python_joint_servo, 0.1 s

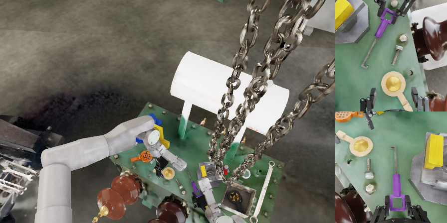R joints 41 41 -78 -103 63 31 -17, 414 -22 20, 47 51 -72, 74 -68 0, 29. L joints -81 40 102 -75 -27 12 -64, 449 146 52, -9 -37 -92, -97 23 0, 69. Camera 149 0 1107, 47 22 -86, 43 -90 0
right.servo_j([0.720, 0.721, -1.369, -1.797, 1.093, 0.533, -0.295])
right.gripper.move(0.029)
left.servo_j([-1.411, 0.697, 1.783, -1.302, -0.467, 0.213, -1.113])
left.gripper.move(0.069)

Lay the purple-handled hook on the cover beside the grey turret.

right.servo_j([0.719, 0.721, -1.368, -1.797, 1.095, 0.534, -0.296])
right.gripper.move(0.047)
left.servo_j([-1.365, 0.659, 1.794, -1.260, -0.460, 0.195, -1.077])
left.gripper.move(0.070)
